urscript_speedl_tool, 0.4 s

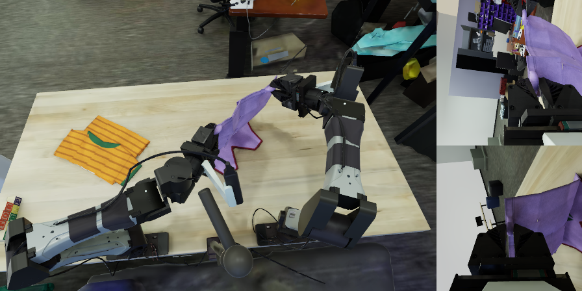R 161 551 507, -64 36 67, 23 93 -28, 11. L -13 545 348, 45 10 89, 16 97 -19, 12. Camera 851, -1 87 48, 100 1 0

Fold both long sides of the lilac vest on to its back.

speedl(in_tool([-0.071, -0.138, 0.039, -0.01, 0.20, 0.07]), a=5) # right
rq_move(255) # right
speedl(in_tool([-0.113, -0.143, -0.029, -0.06, -0.33, 0.03]), a=5) # left
rq_move(255) # left
